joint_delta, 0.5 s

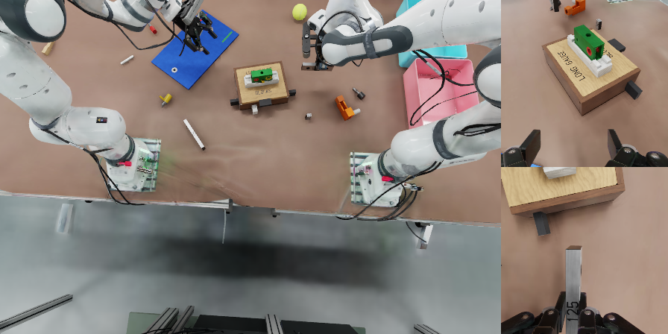R joints 6 -1 31 -140 -4 140 -50, 386 -231 145, 3 -2 -100, 100 2 2, 14. L joints 4 11 -25 -129 -52 129 125, 440 204 161, -21 -65 -73, -95 31 0, 73. Camera -246 9 1035, 22 1 -98, 6 -100 0

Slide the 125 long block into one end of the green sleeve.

R541574528601469457507486 L500500500500500500500501
